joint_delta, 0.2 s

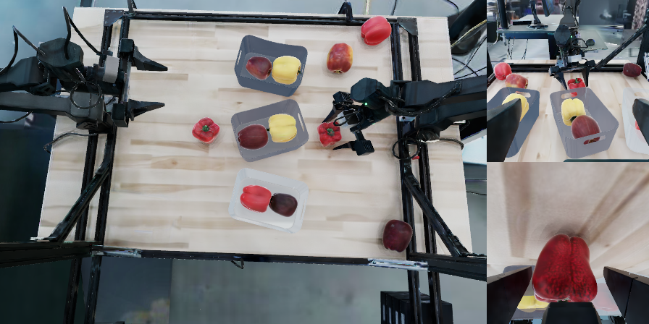R joints -10 60 14 -7 -19 -21, -20 -215 42, -24 62 -75, -94 -34 3, 80. L joints 2 20 29 -19 2 1, 4 221 280, 1 -99 -16, -100 -1 0, 80. Camera -309 25 959, 21 1 -98, 3 -100 0

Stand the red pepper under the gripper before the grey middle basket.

R487457512441491493501 L499506501499499501501
